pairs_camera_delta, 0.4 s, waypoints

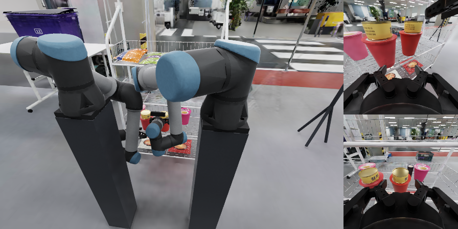R -70 28 1165, 13 -23 97, 99 7 -11, 85. L -204 128 1239, 62 -4 78, 73 39 -56, 85. Camera 323, 0 -82 -57

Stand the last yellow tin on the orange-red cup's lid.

R: position x=-1 y=-3 z=-1 rotation rx=+0.2 ry=+0.1 rz=+0.2 grip=+1 | L: position x=+0 y=+1 z=+0 rotation rx=+0.4 ry=-0.1 rz=-0.6 grip=+1
